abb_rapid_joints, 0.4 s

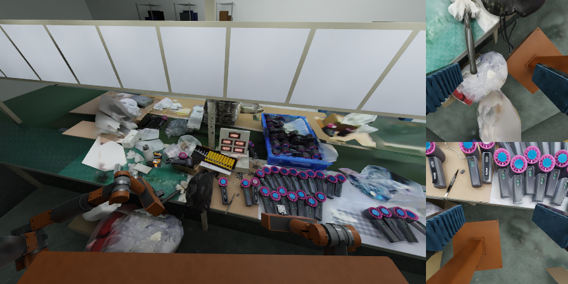R joints 91 -94 -93 -131 -7 105 3, 312 -265 161, 47 -3 -88, -7 -100 0, 88. L joints -112 -60 151 -126 -30 95 -22, 377 259 135, 13 -16 -98, -75 -66 0, 88. Torso joints 261. Base. Camera 57 -1 821, 75 1 -66, 1 -100 0
T_ROB_R: MoveAbsJ [91.3,-93.8,-92.9,-131.1,-6.7,104.6,3.1], vmax, fine, tool0;
T_ROB_R: g_MoveTo 88.0;
T_ROB_L: MoveAbsJ [-111.6,-59.9,151.1,-125.9,-30.4,95.3,-21.9], vmax, fine, tool0;
T_ROB_L: g_MoveTo 88.0;
Set_torso [261.1];
Set_base [0.0,0.0,0.0];

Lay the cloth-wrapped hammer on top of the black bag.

Set_base [19.0,-5.6,0.5];
